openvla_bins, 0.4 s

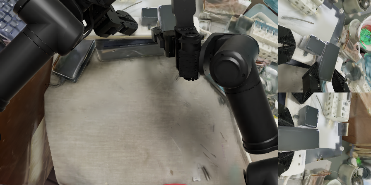R 86 -182 912, -10 -43 90, 99 -12 6, 50. L -15 -193 917, 53 -5 85, 46 85 -24, 0. Camera 933, 7 -31 -95

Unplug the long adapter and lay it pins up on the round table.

128 128 128 128 129 128 27 128 128 128 129 129 129 0
